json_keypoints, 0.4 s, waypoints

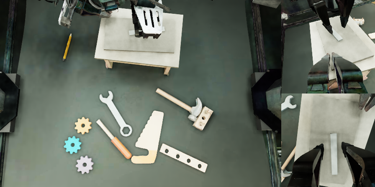R 174 -6 178, -6 31 -95, 99 13 -3, 33. L 222 75 175, -24 -91 -32, -95 30 -13, 3. Camera -113 -10 711, 20 -1 -98, -1 -100 1
{"right": {"points": [182.1, -42.6, 291.5, 148.1, -9.2, 178.2, 200.7, -2.4, 176.9]}, "left": {"points": [251.3, 184.3, 213.2, 211.1, 78.0, 173.2, 232.7, 71.2, 176.1]}}

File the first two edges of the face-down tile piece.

{"right": {"points": [169.8, -98.4, 301.0, 143.3, -28.6, 204.2, 190.0, -29.8, 201.8]}, "left": {"points": [201.4, 179.0, 227.1, 192.4, 64.8, 187.7, 223.4, 63.9, 196.5]}}
